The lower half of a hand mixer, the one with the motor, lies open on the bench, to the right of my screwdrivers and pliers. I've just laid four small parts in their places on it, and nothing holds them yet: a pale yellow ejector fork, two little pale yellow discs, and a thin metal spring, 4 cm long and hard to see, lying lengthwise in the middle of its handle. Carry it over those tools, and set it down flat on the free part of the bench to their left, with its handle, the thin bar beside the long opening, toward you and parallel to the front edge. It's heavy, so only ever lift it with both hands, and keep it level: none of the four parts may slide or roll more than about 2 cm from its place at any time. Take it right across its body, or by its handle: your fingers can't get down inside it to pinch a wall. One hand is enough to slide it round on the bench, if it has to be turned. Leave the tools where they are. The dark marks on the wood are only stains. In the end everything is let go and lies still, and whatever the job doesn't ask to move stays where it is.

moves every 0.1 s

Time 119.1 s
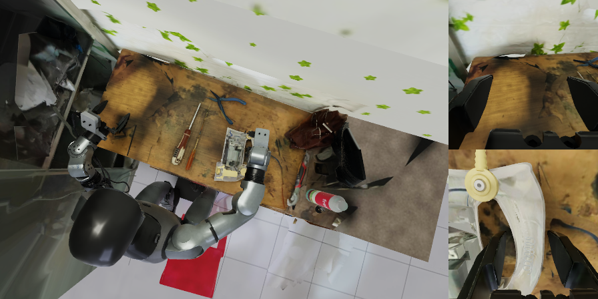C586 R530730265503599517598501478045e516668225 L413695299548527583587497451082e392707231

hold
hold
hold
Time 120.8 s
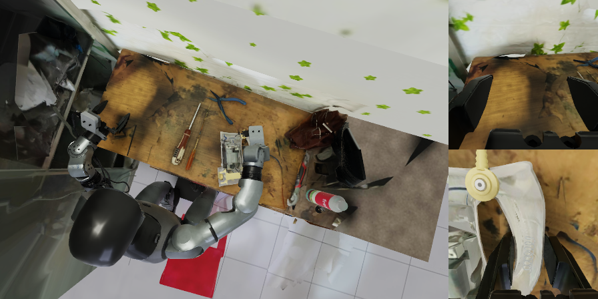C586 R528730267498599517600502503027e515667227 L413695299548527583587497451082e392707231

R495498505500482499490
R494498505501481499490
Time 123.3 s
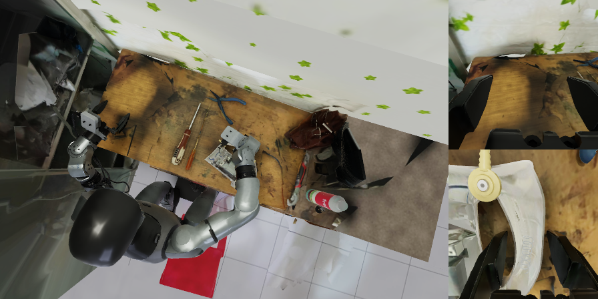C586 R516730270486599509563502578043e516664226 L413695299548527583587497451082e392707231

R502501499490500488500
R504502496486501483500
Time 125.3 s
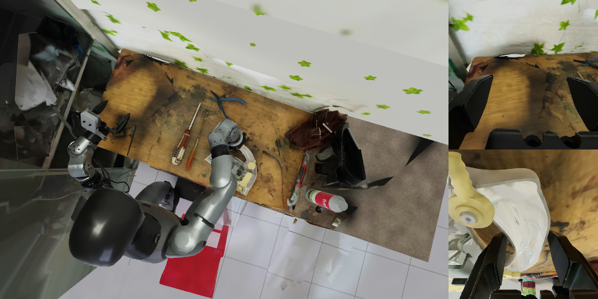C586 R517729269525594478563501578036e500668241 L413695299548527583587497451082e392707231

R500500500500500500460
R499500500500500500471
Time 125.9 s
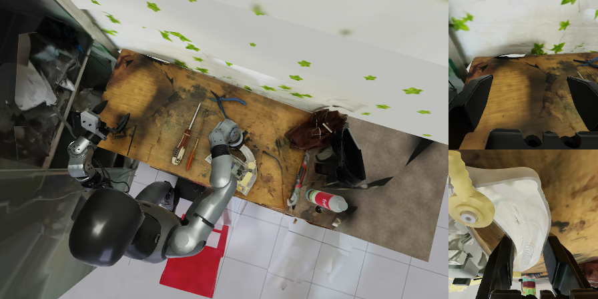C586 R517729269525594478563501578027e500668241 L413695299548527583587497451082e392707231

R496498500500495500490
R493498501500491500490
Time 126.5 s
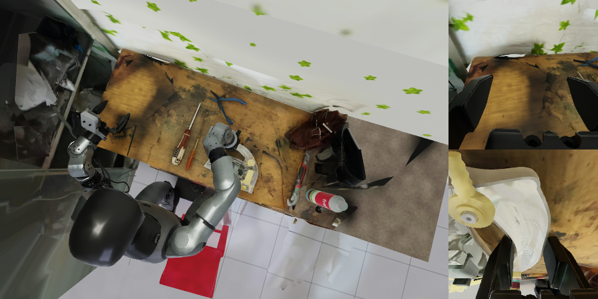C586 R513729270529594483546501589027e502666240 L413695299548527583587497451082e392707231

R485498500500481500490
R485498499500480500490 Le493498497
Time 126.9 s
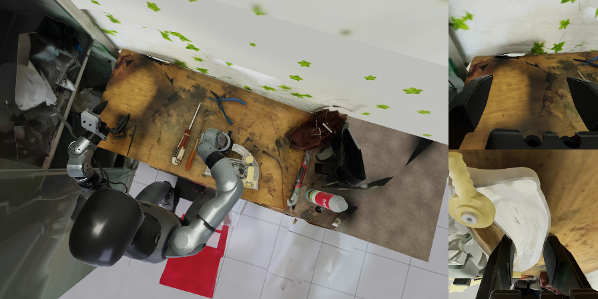C586 R508729269532594491524501597027e504664239 L413695299548528583587497451082e390706230

R484498498500481501490
R485498496500481501490
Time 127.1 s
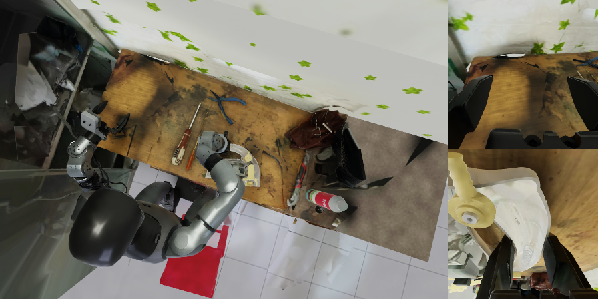C586 R506729269533594495513501599027e505663239 L413695299548527583587497451082e390706230

R485498496500481501490
R485498496501480500490
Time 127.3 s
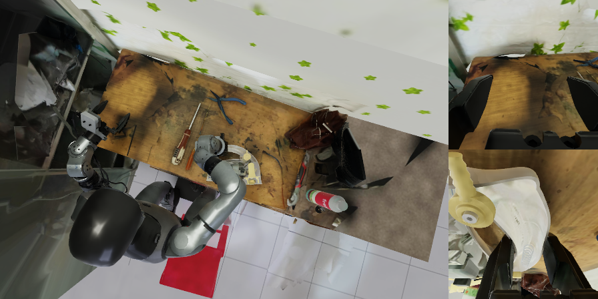C586 R503729268533594499498501600027e506662238 L413695299548527583587497451082e390706230

R485498496501480500490
R486498494500480500490 Le493497497
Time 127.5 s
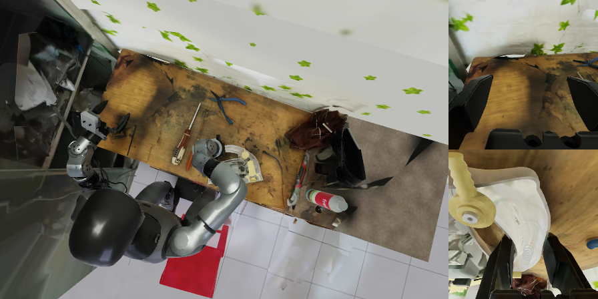C586 R501729267533594504486501599027e506661238 L413695299548527583587497451082e390706230

R487498493500480500490 Le492497496
R487498492500481500490
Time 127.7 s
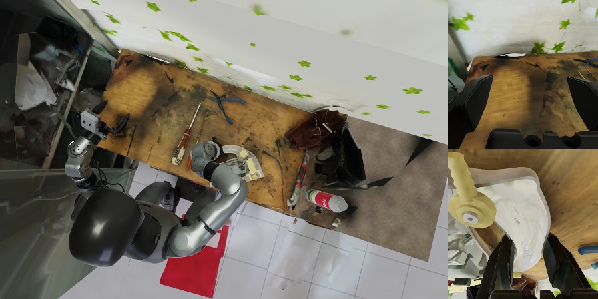C586 R499729266532594508474501597027e507660237 L413695299548527583587497451082e389705230

R487498492500481500490
R488498492500481500490
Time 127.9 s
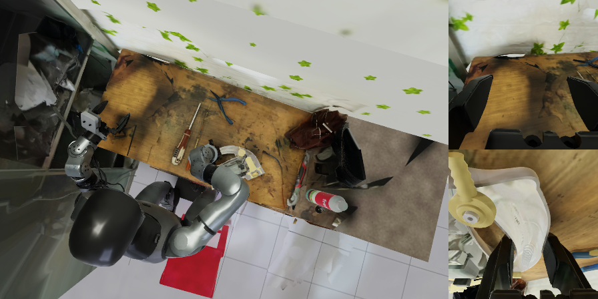C586 R497729265532594510466501594027e507659237 L413695299548527583587497451082e389705230

R489499491500480500490
R490498490500481500490
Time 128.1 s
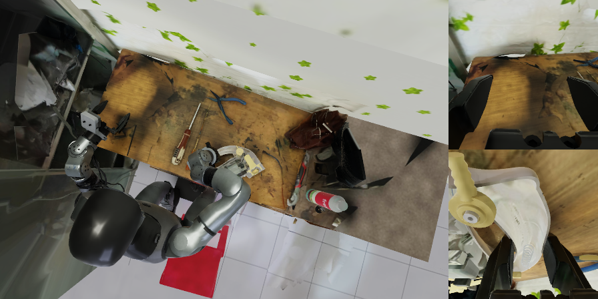C586 R495729263529594515452501588027e508658236 L413695299548527583587497451082e388705230

R490498490500481500490
R491498489499481500490e507497493 L504501497500503501460
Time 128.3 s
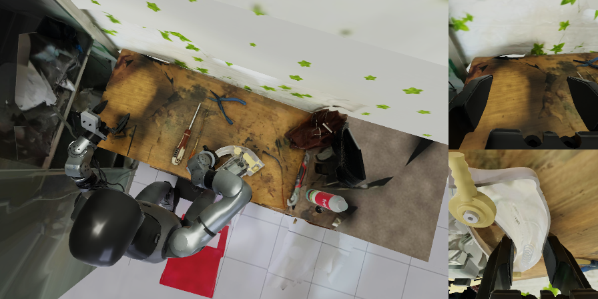C586 R493729261527594518442501582027e509657236 L413695299548527583587497451074e388705229

R492499489499480500490e507498493 L509501493500506502460e489495495
R492499489500480500490 L518502488500511504473e486493494
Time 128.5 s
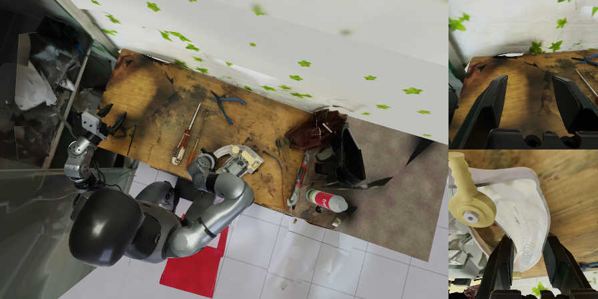C586 R492729260525595521433501574027e510657234 L415695297551528581585499447045e386704228

R492500487499480500490 L525501484501516505492
R493499488500480500490 L533502480501521506500
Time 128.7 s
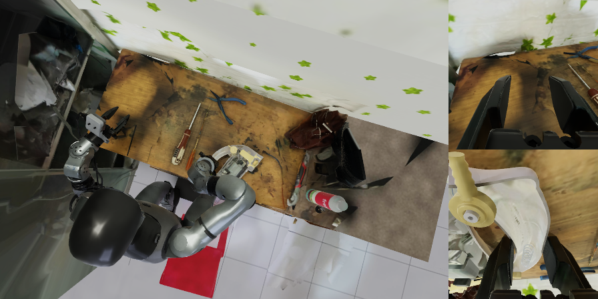C586 R491729258522595524424501566027e511656233 L419696295557530576580502440041e384703228

R493499488500480500490 L538502475501525507500
R494499486500480500490 L544504471501529509500
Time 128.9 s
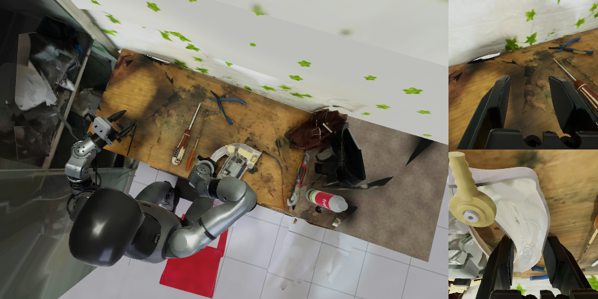C586 R490729256518595527417501556027e512654232 L425696291567533567569506428041e381701228

R495499486500481500490 L548506467501533510500
R496499487500481500490 L549508466501535511500
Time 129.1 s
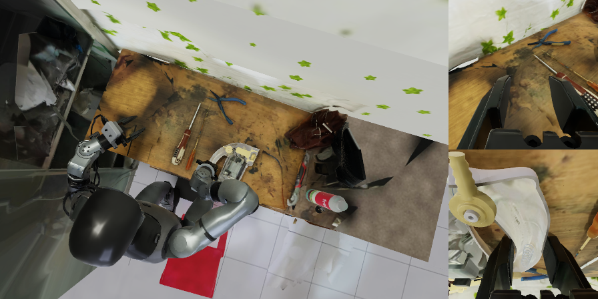C586 R489729254515595529411500546027e512653231 L433697285577537552552510415041e379699231

R497499487500480499490 L548509467501535511500
R498500486500480499490e511499484 L545511469501534512500
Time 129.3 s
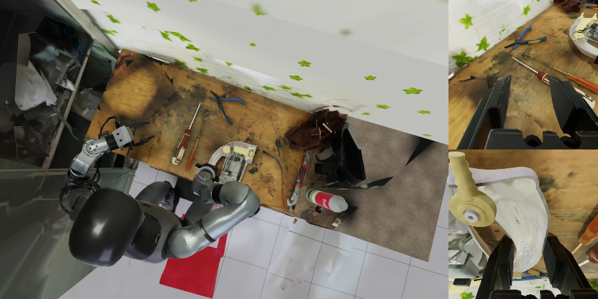C586 R489729253512595530407500537027e513652231 L440697281583540539536514408041e378697235

R498500486499481500490e513501481 L543513469500533512500e503480537
R499499487500481500490 L540516470500533513500e509480539
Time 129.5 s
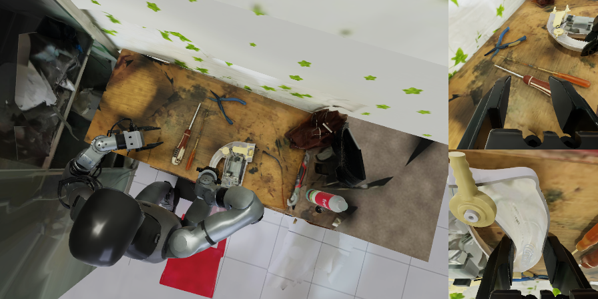C586 R490729250508595531403501525027e516652226 L449699275586547518510519402041e379692244

R496499488500479500490 L539518470499534513500
R496499488500479500490 L538519471498534513500
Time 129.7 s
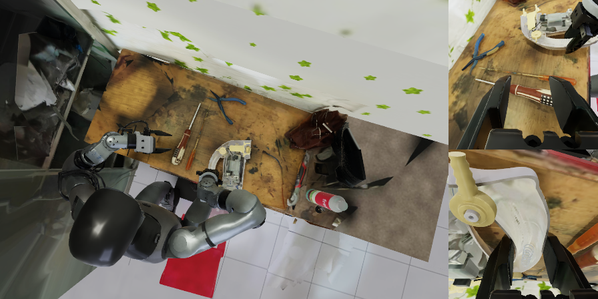C586 R489729248504595532401500512027e517651224 L457700269585553499487518403041e383689251

R500500487499480499490e509499481 L535521474499533513500
R501500488500480500490e510500477 L534522475499533514500
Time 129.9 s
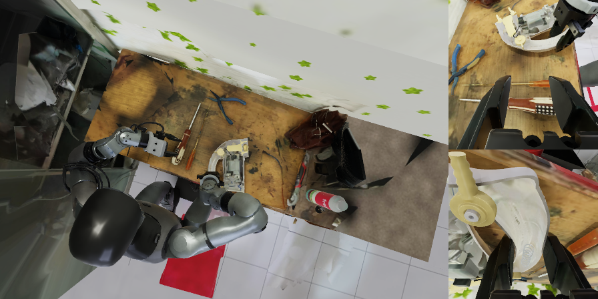C586 R490729246501595531400500501027e518650221 L463703265578559481465516408041e390687258

R501500489500480500490 L532522477501533514500
R498499491501478500490 L531522480502533514500
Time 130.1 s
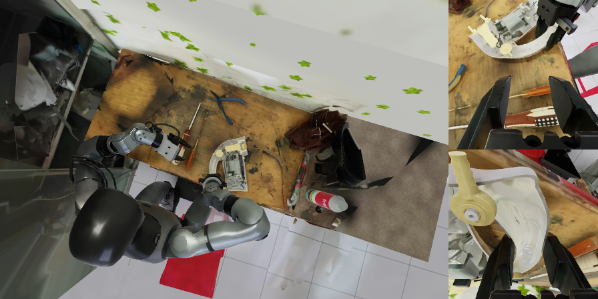C586 R490729244498595531400500492027e520650218 L468705261571563469450514415041e396685262

R499499490501479500490 L529523482502533514500
R503500490500480500490e505499481 L525521487502530512500
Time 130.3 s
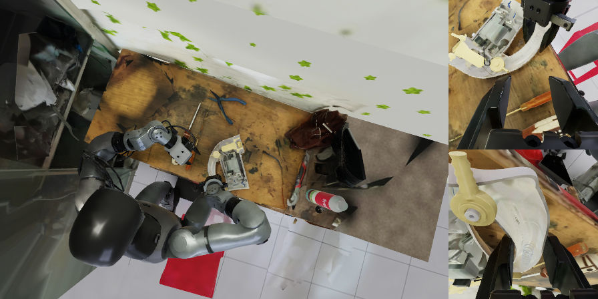C586 R490729242492595530403500476027e520649215 L475709256554569452428509431041e408683266

R504500491500481500490e505500480 L522518491502526511500
R502500494500482500490 L518514495502521509500
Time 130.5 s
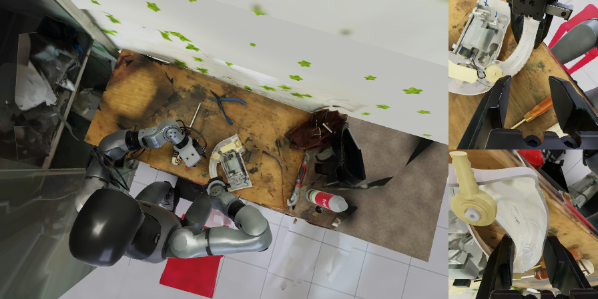C586 R492729240490595529406500466027e521649211 L479713254541572445418504444041e417681266

R499500495501483500490 L515511497503518507500
R499500497501488501490 L511508499503514505500
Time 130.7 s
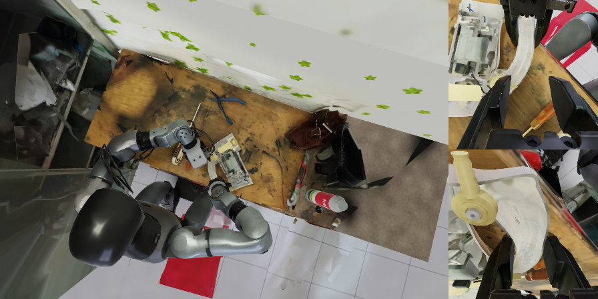C586 R492729239487595527410500457027e521648210 L481715253532574441412501453041e423680265

R500500498501491501490 L509505501502511503500
R499500499501495501490 L505501502502506501500e513489499
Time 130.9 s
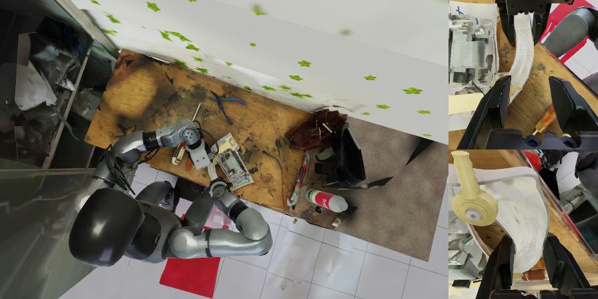C586 R492729239485595527412500453027e521648209 L483716253527575440409499459041e427679264

R498500500 L503498503e505490502
R497499500 L502496501
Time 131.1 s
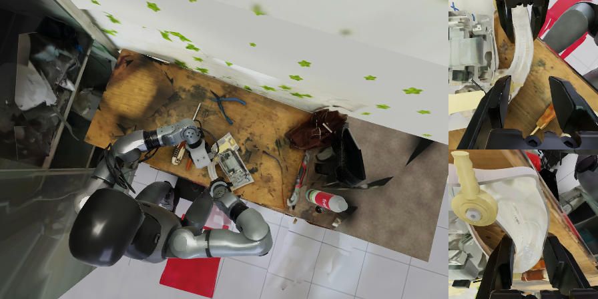C586 R493729239485595527413500451027e521648209 L482717254525576441408499460041e428678264

R497499500 L503495500
R497499500 L504494501
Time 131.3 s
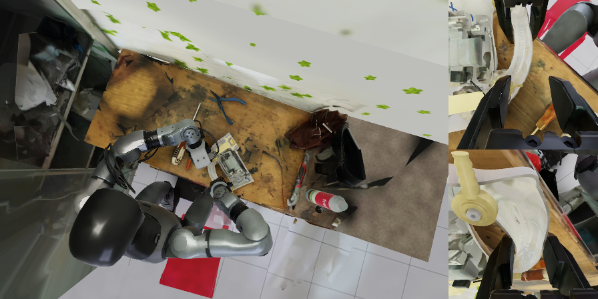C586 R493729239485595527413500451027e521648209 L482717253525576440408499460041e428678264

R497499500 L504494501
R497499500 L503496500
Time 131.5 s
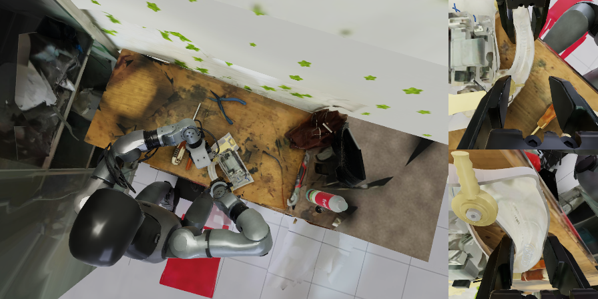C586 R492729239485595527413500451027e521648209 L483716254525576441408499460041e428677264

R497500500 L502497499
R498500501 L502497500
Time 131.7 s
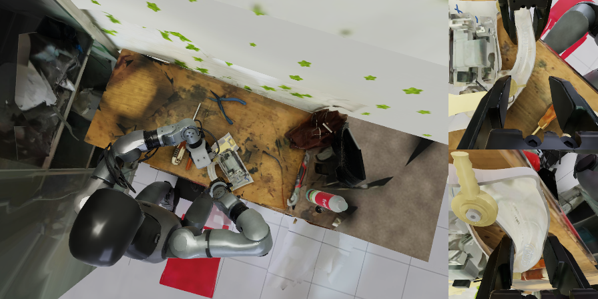C586 R492729239484595527413499452027e521648209 L483716254526576441408500460041e428677264

L501498500
hold
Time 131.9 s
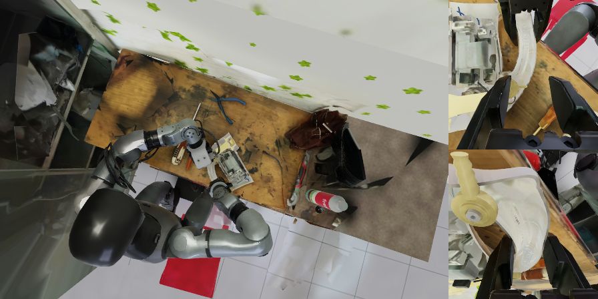C586 R492729239484595527412499452027e521648209 L483716253526576441408500460041e428677264

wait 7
L504504495
L508508489
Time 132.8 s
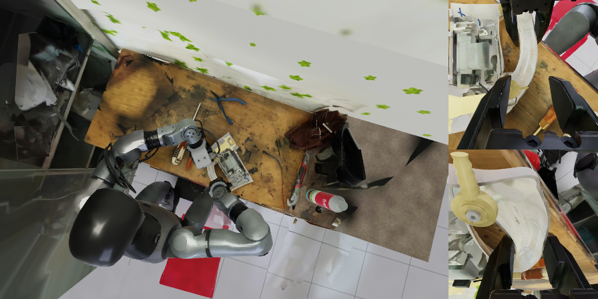C586 R492729239484595527413499451027e521648209 L483716253526576441408500460041e428677264

L510515484500499501500
L509520482
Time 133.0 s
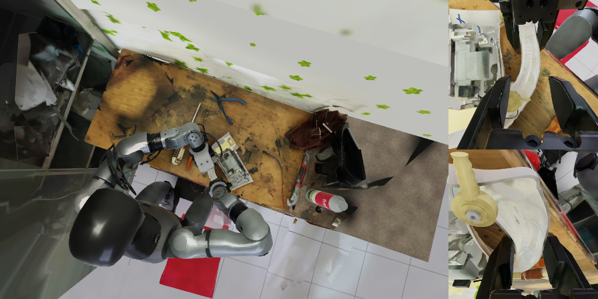C586 R492729239484595527413499451027e521648209 L486718249527575440408500460041e430679263

L508522483
L508522485
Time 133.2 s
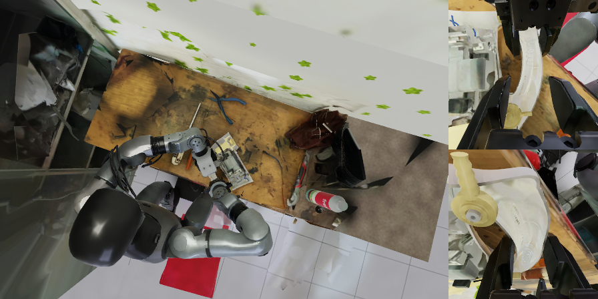C586 R492729239484595527413499451027e521648209 L488721246527575440409500459041e432680261

L506519488
L504516491
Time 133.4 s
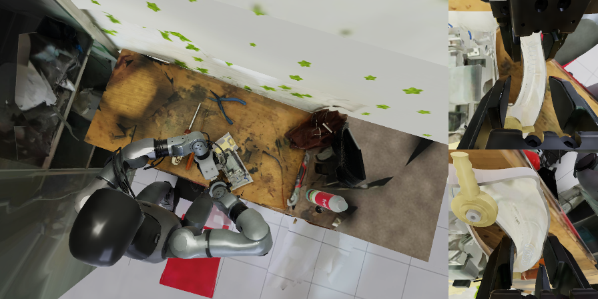C586 R492729239484595527413499451027e521648209 L489724244527575440409500459041e433682260

L501512493
L501509495e502499499
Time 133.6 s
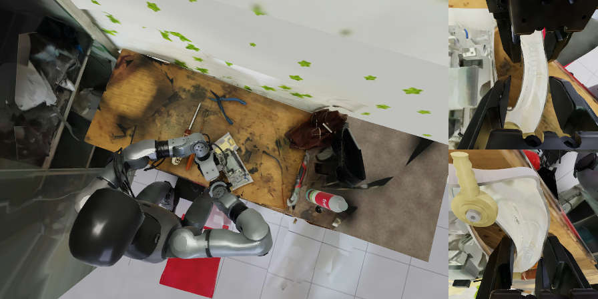C586 R492729239484595527413499451027e521648209 L489726244527576441409500459041e433682259

L500506496e501498501
L500503496
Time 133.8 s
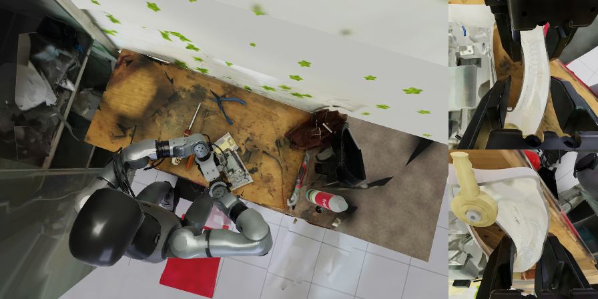C586 R492729239484595527413499451027e521648209 L489727244527577441409500459041e434682259

L499502497
L499501498
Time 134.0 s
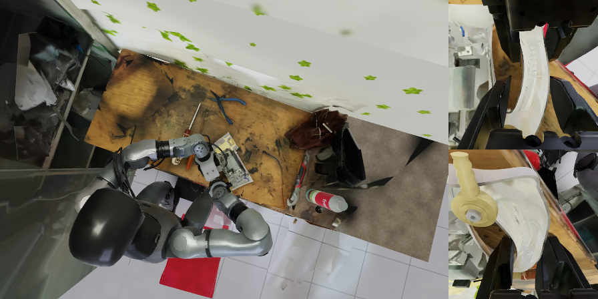C586 R492729239484595527413499451027e521648209 L489727243526576441409500459041e434682259

L500501498
L500501498
hold
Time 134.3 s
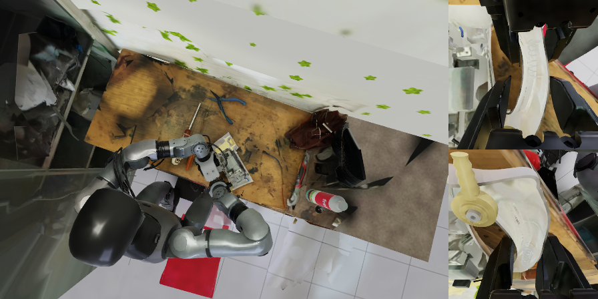C586 R492729239484595527413499451027e521648209 L489727243526576441409500459041e434682259

hold
hold
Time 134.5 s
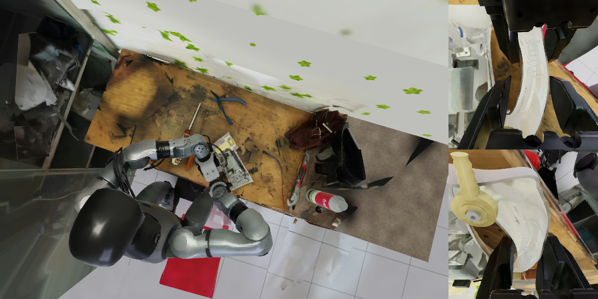C586 R492729239484595527413499451027e521648209 L489727243526576441409500459041e434682259

L500500499500500500460
L500500500500500500460
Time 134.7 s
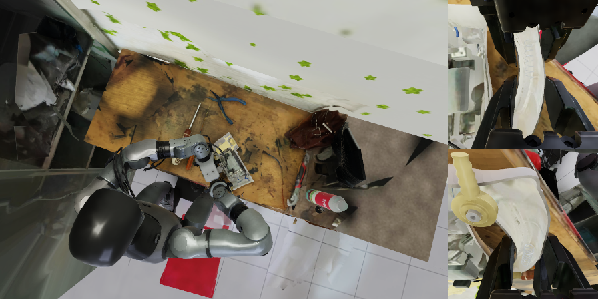C586 R492729239485595528413500452027e521648209 L489727243525577441408499460028e434682259

L502499501500499499472
L501499500500499499472
L501499500500499499472
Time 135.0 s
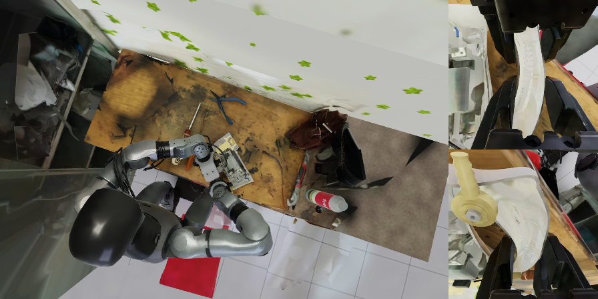C586 R492729239485595528413500452027e521648209 L489727243525577441409499460028e434682259

R499496499 L501496500
R499493499 L501493500
